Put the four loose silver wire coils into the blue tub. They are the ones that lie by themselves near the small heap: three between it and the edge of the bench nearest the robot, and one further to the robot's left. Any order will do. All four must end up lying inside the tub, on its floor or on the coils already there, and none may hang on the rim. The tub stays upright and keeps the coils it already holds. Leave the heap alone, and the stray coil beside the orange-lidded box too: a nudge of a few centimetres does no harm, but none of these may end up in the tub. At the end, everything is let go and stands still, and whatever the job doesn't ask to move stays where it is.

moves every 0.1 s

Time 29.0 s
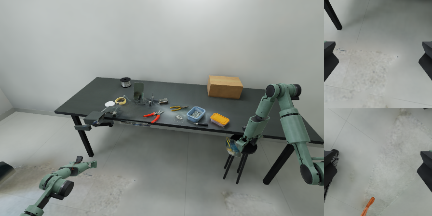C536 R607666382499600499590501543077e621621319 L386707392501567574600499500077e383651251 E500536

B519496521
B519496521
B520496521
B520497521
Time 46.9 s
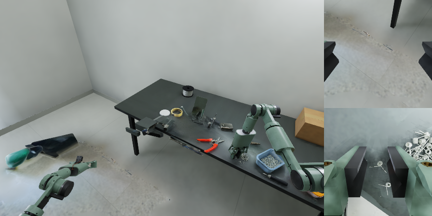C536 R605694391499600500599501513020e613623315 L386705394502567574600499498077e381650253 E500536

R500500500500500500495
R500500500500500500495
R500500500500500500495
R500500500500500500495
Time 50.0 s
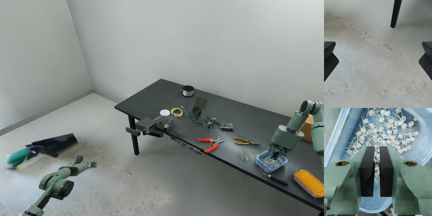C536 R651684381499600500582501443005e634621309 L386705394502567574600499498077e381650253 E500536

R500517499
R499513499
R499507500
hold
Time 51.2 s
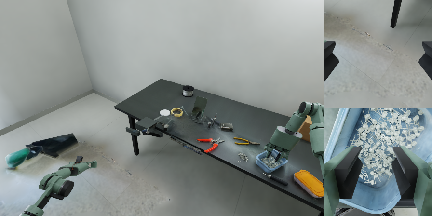C536 R648683380499600500579501439032e632622309 L386705394502567574600499498077e381650253 E500536

R467475501500515500500
R454480500500522500500
R446490500500524500500
R441499500500525500500
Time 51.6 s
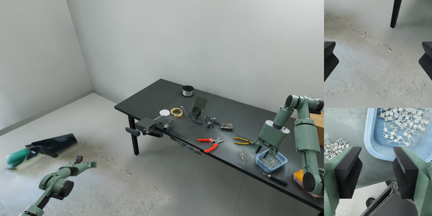C536 R631676380500600500558500419032e621624312 L386705394502567574600499498077e381650253 E500536

R445509500500524500500
R449518500500523500500
R463524500500518500500
R474529499500513500500
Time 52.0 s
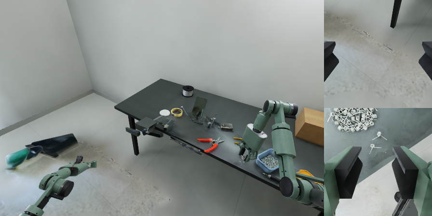C536 R609684381500600500525500403032e602628310 L386705394502567574600499498077e381650253 E500536

R487523499500507500500
R496515499
R500507500
hold
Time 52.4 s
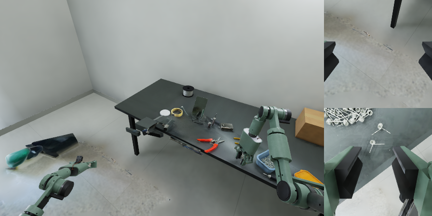C536 R607690381500600500521500402032e600630308 L386705394502567574600499498077e381650253 E500536

hold
hold
R501501500500500500492
R501503500500500500492
R501503500500500500495
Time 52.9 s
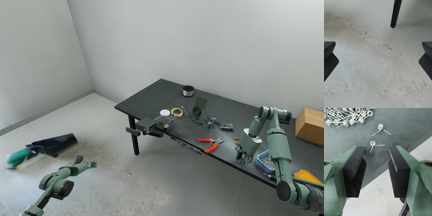C536 R607691381500600500521500402023e600630308 L386705394502567574600499498077e381650253 E500536

R502503500
R502503500
R501502500
R500502500
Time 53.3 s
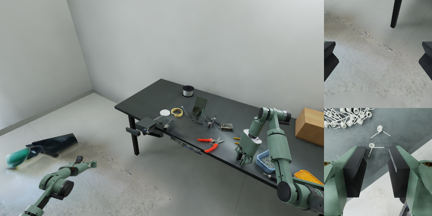C536 R607692381500600500521500402023e600630308 L386705394502567574600499498077e381650253 E500536

R500503500
R500504500
R500504500
R500502500
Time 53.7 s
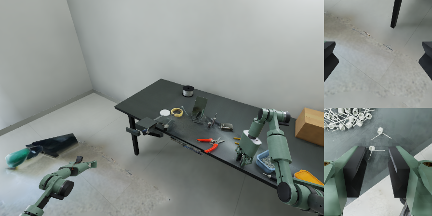C536 R608693381500600500521500402023e600630308 L386705394502567574600499498077e381650253 E500536

R500502500
R500503500
R500504500
R500503500
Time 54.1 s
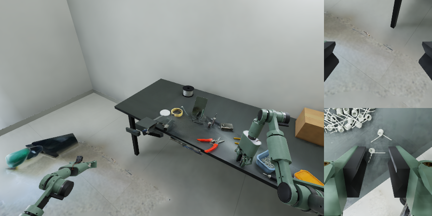C536 R608694381500600500521500402023e600631307 L386705394502567574600499498077e381650253 E500536

R500500500
R500500500
R500500499
R500499499
hold
R500499500500500500495
R500499500500500500495
R500499500500500500495
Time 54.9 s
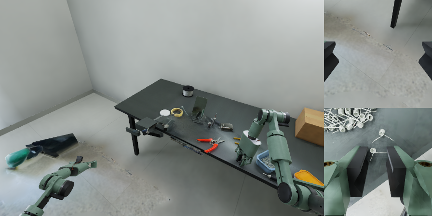C536 R608694381500600501521501402019e600631307 L386705394502567574600499498077e381650253 E500536

R500500499500500500495
R500500500500500500495
R500500500500500500495
R500499500500500500495
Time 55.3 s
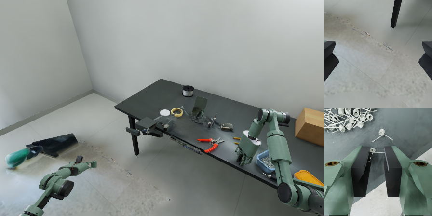C536 R608694381500600501521501402014e600631307 L386705394502567574600499498077e381650253 E500536

R500499500500500500495
R500500500500500500495
R501494500500500500508
R502487500
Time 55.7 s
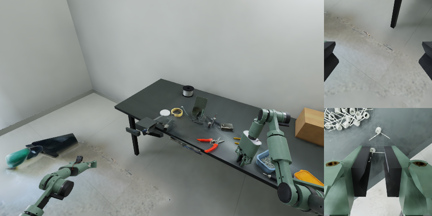C536 R608693380499600500521500402014e601630308 L386705394502567574600499498077e381650253 E500536

R511477500
R520470500
R535472499
R547476499
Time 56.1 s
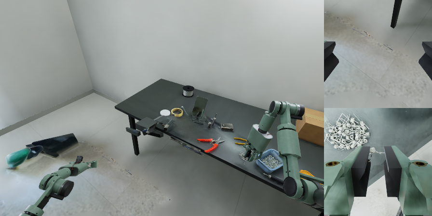C536 R616683380499600500521500402014e606628310 L386705394502567574600499498077e381650253 E500536

R553483499
R556489498
R549495498
R543500499
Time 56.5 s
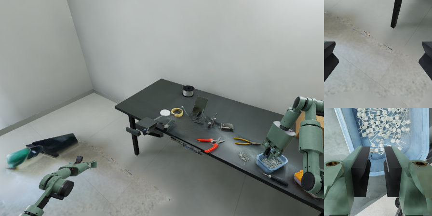C536 R639677379500600500521500402014e620624312 L386705394502567574600499498077e381650253 E500536

R530503499
R517505499
R507503500
hold
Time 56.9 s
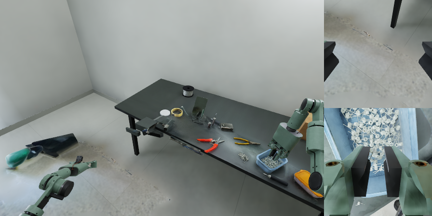C536 R647679378500600500520500402014e625623311 L386705394502567574600499498077e381650253 E500536

hold
hold
R500505500
R500510500
R500517500
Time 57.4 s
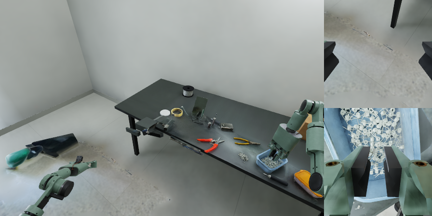C536 R648681379500600500520500402014e625623311 L386705394502567574600499498077e381650253 E500536

R500522500
R499518500
R499513500
R500506500
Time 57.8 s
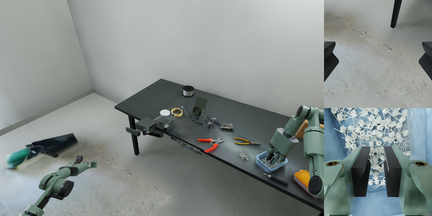C536 R648689379500600500521500402014e624625309 L386705394502567574600499498077e381650253 E500536

hold
hold
hold
R500500500500500500519
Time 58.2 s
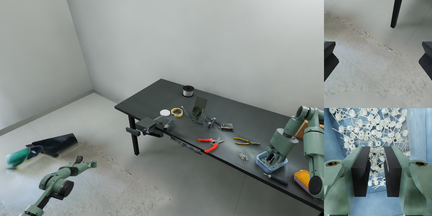C536 R648689378500600500521500402016e624625309 L386705394502567574600499498077e381650253 E500536

R500500500500500500519
R499493500500500500515
R498487500
R487478500500493500500
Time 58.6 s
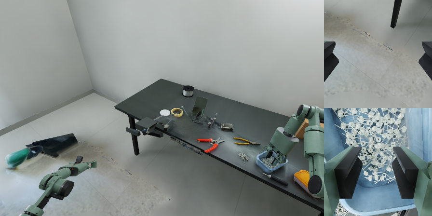C536 R646686378500600500523500403032e623625309 L386705394502567574600499498077e381650253 E500536

R477471501500486500500
R462477502501478500500
R449486502501472500500
R445500502500471500500
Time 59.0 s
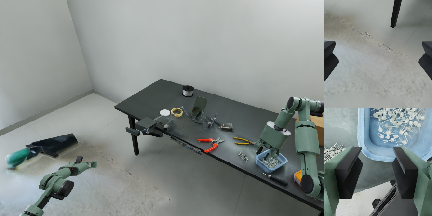C536 R629678379500600501555500417032e618626310 L386705394502567574600499498077e381650253 E500536

R445511502500470500500
R457522501500474500500
R470530500500479500500
R485524500500489500500
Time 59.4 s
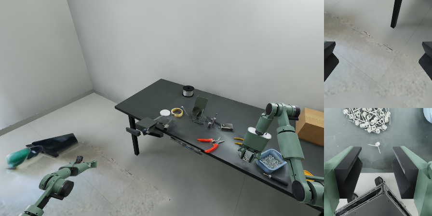C536 R613687380500600501581501441032e612629308 L386705394502567574600499498077e381650253 E500536

R495516500
R499508500
R500502500
hold
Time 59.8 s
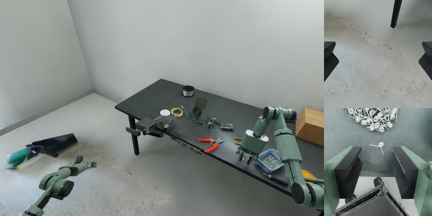C536 R612690380500600501582501442032e611630307 L386705394502567574600499498077e381650253 E500536

hold
R501502500500500500493
R501503500499500500493
R500503501499500500494
R500504501
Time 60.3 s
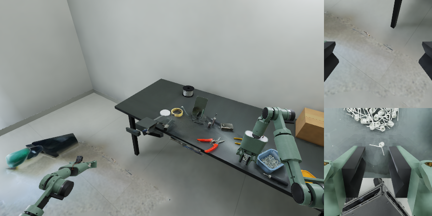C536 R612691380499600500582500442024e611630307 L386705394502567574600499498077e381650253 E500536

R501503501
R500503500
R500503500
R500504500
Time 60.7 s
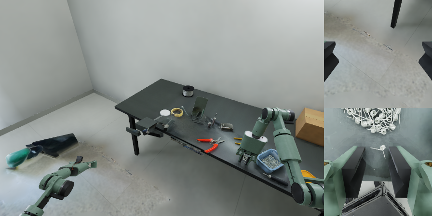C536 R612692381499600500582500442024e611630307 L386705394502567574600499498077e381650253 E500536

R500504500
R500503500
R500503500
R500503500
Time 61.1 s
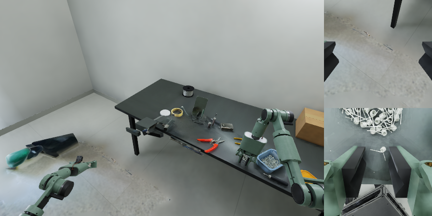C536 R612694381499600500582500442024e611630307 L386705394502567574600499498077e381650253 E500536

R500504500
R500503500
R500500500
hold
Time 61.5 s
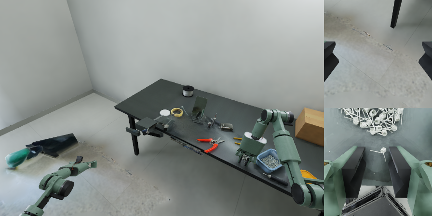C536 R612694381499600500581501442024e611630307 L386705394502567574600499498077e381650253 E500536

R500500499
R500499499
hold
R500499500500500500495
R501499500500500500495
